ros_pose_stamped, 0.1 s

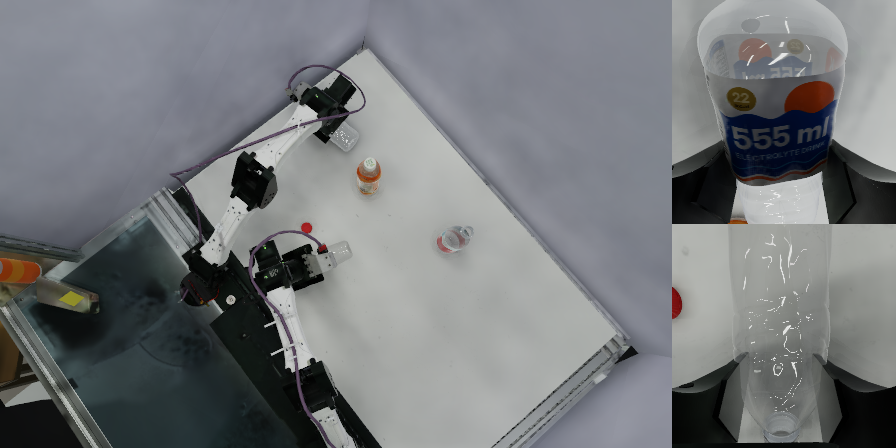R 219 159 25, 58 -9 -81, -30 -95 -10, 52. L 537 430 35, 15 29 -95, 96 17 21, 59. Camera 223 27 1247, 11 14 -98, 77 -63 0
right_pose: {position: {x: 0.2192, y: 0.1594, z: 0.0249}, orientation: {x: -0.938, y: 0.160, z: -0.307, w: 0.003}}
right_gripper: {position: 0.0517}
left_pose: {position: {x: 0.5374, y: 0.4296, z: 0.0345}, orientation: {x: -0.623, y: -0.765, z: -0.161, w: 0.032}}
left_gripper: {position: 0.0586}

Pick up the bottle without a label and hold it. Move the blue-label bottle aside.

right_gripper: {position: 0.0105}
left_pose: {position: {x: 0.5374, y: 0.4298, z: 0.0345}, orientation: {x: -0.623, y: -0.765, z: -0.161, w: 0.031}}
left_gripper: {position: 0.0178}
